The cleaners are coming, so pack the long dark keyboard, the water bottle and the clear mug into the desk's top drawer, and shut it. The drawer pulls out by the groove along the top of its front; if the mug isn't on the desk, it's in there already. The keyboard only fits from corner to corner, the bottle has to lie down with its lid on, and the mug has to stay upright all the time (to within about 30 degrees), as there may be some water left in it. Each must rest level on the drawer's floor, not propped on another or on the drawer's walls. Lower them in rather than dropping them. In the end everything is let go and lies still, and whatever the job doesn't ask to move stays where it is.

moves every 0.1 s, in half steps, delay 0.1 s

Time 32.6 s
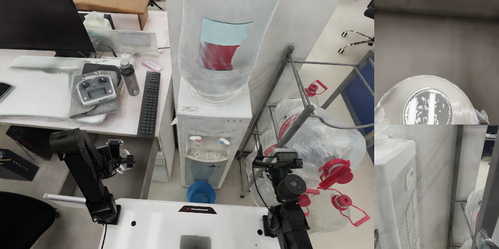C556 R580667342505506600600500495088 L419729358507578563600498492075

L424500540498506504490
L426504538498506502490
L426504538498506500490
L426502538498506500490
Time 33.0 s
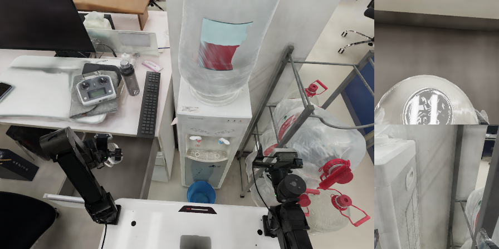C556 R580667342505506600600500495088 L403729366506578563600499492075

L428500540498506500490
L432500537498506500490
L449506529
L465510520
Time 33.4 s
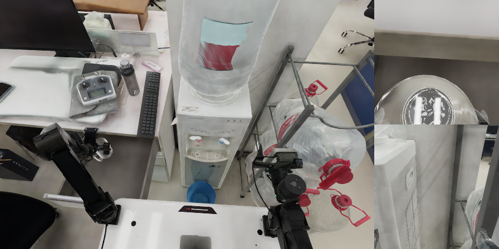C556 R580667342505506600600500495088 L389730374506578562600499491075

L487518511
L496520506
L500510506
L500506500
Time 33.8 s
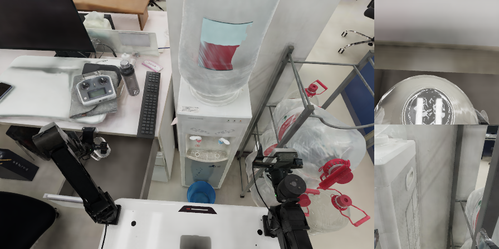C556 R580667342505506600600500495088 L386732376508578562599498490075

L500506496
L500506496
L500506496
L500506496
L500506496
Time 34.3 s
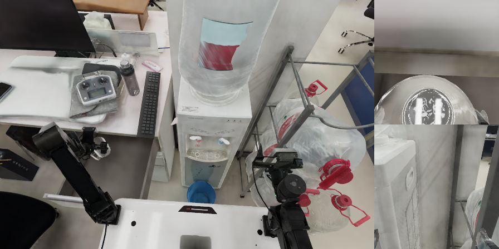C556 R580667342505506600600500495088 L386732376508577563599499489075

L500506496
L500506496
L500504498
L502500500
L502502498498500500514
L500502498498500500513
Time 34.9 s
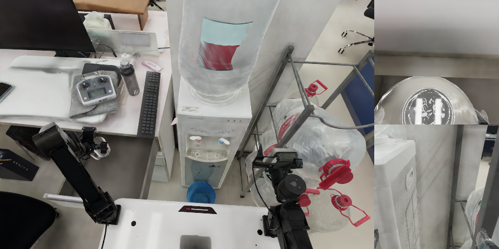C556 R580667342505506600600500495088 L386732376508577563599499489076

L500500498498500500509
hold
L495474486
L493450474
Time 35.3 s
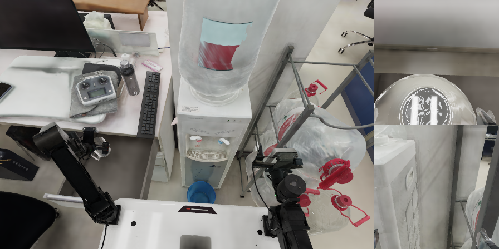C556 R580667342505506600600500495088 L386732376509578562599498489087

L492426464
L500418458
L513408471
L523402487500500498500
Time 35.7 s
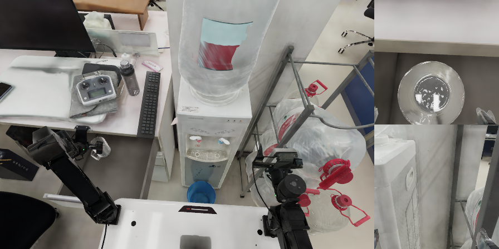C556 R580667342505506600600500495088 L384718369507578562600500490087

L540390506
L547382520498496496500
L562390533496492496500
L574404536496490496500
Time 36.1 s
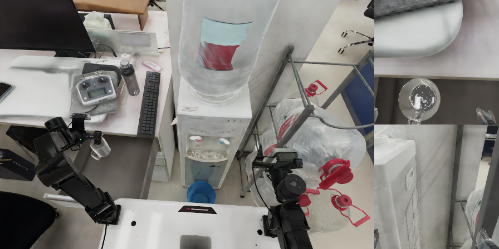C556 R580667342505506600600500495088 L392696372507577563599500489087

L592434547496490496500
L601456557496490498500
L607476563498488498500
L605482567500486500500
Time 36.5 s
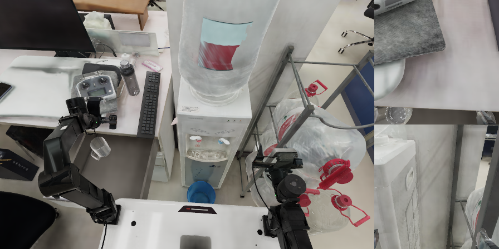C556 R580667342505506600600500495088 L411684383506579561600499491087

L604486569500486500500
L604482573502486500500
L604484571502486500500
L606486569502488500500
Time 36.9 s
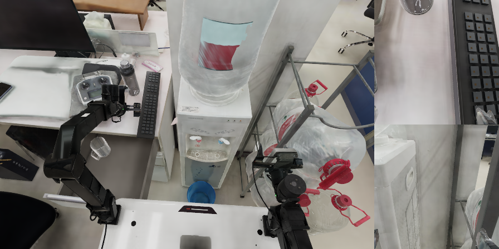C556 R580667342505506600600500495088 L434683396504579561600499495087

L593486561500488500500
L585486556500488502500
L558490539500490502500
L537492526500492502500
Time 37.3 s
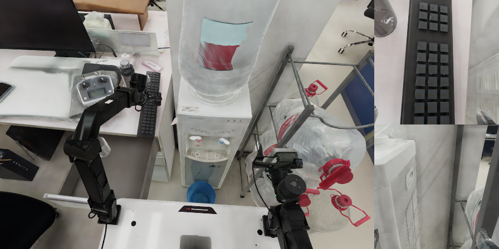C556 R580667342505506600600500495088 L454681408501579561600500499087

L511492513502494502500
L496492506
L494492502
L496492502
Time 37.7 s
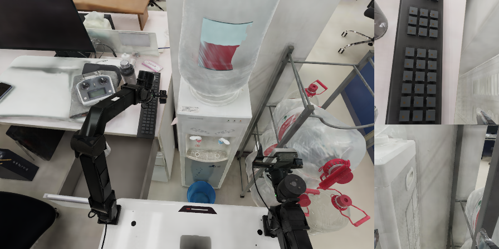C556 R580667342505506600600500495088 L457681411500580560600500501087

L496492502
L496492502
L498494502
L498494502
L500494502
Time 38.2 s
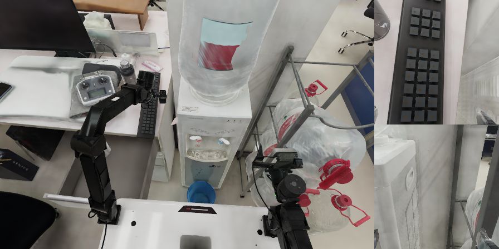C556 R580667342505506600600500495088 L457681411499579561600501502087

L500496502
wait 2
L495516514492500498500
L487536529484500499500
L480566537472502499500
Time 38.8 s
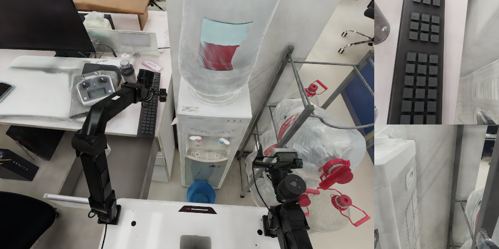C556 R580667342505506600600500495088 L456681413499580560600500502087

L478582539466502500500
L483570529472504499500
L489558517478504499500
L492544506488504501500
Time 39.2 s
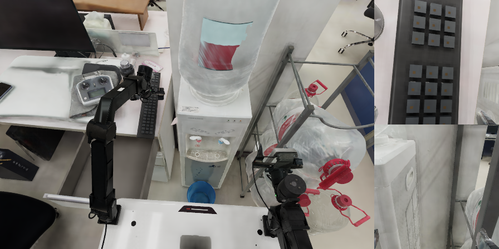C556 R580667342505506600600500495088 L452693421499588547600500503087

L496542502492504500500
L498540500
L500542500
L502538498
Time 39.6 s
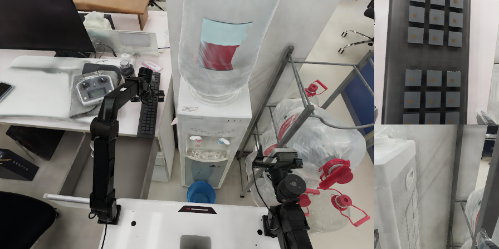C556 R580667342505506600600500495088 L452699422499590544600500502087

L502536498
L502524498
L502516498
L502512496498502498481
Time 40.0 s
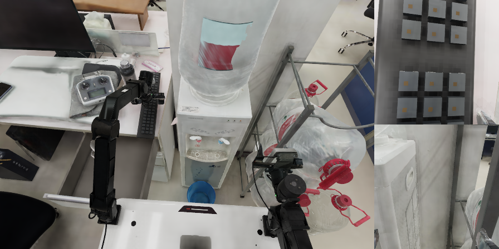C556 R580667342505506600600500495088 L452703423499590544600500502087

L500510496498502498481
L502510496496502498488
L502510494496502498488
L502510494496500500488
L502510496
L500508496
L500508496
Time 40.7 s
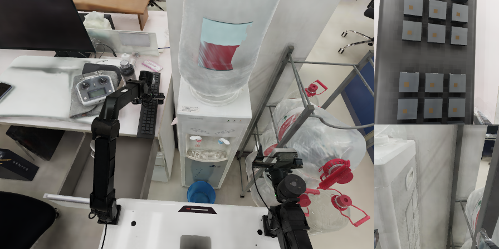C556 R580667342505506600600500495088 L451703423499590545600501502081

L500508496
L500508496
L500506496
L500508496
L500508496
L502508496498500500514
L502508496498500500507
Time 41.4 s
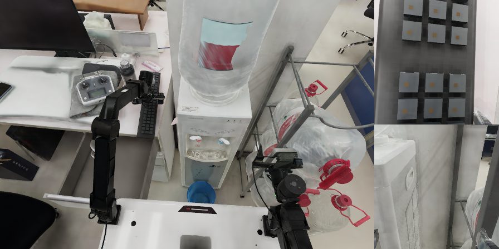C556 R580667342505506600600500495088 L452703423499590544600500502081

L500510496498500500505
L498496504
L498492506
L498492506
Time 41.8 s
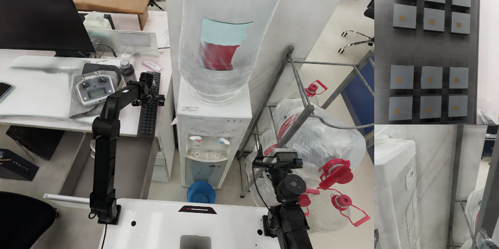C556 R580667342505506600600500495088 L452706421500591542600500501086

L498492506
L498492506
L498492506504500500481
L498492504504500500481
L500492504502500500488
L502494504502500500488
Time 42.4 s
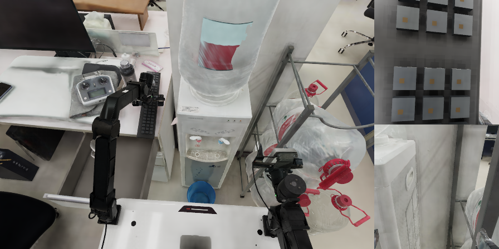C556 R580667342505506600600500495088 L452706422499591542600500502081

L502494502502500500488
L500494504
L500494504
L500494502
L500494502
L500496502
L500496502
L500496502
L500496502
L500496502
L500496502
L500496502
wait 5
L504472498
L508446496
L515430483
L519430473502502500490
